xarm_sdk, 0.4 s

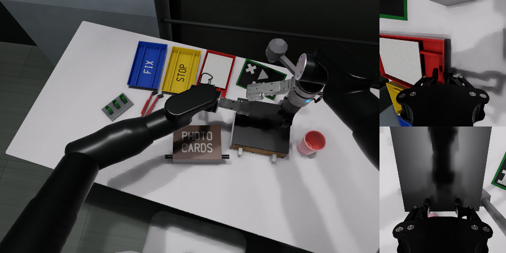R 528 -208 122, 0 0 -100, 100 5 0, 39. L 599 30 25, 49 -1 -87, -87 3 -49, 16. Camera 151 -11 855, 36 9 -93, 24 -97 0
right.set_servo_cartesian([527.9, -208.4, 122.2, -179.7, 0.0, 92.6])
right.set_gripper_position(498)
left.set_servo_cartesian([598.6, 30.1, 25.3, -150.5, 0.0, -91.8])
left.set_gripper_position(199)

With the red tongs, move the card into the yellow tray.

right.set_servo_cartesian([528.1, -208.4, 122.3, -179.7, 0.0, 92.5])
right.set_gripper_position(506)
left.set_servo_cartesian([590.8, 31.5, 33.0, -150.6, 0.1, -91.7])
left.set_gripper_position(200)
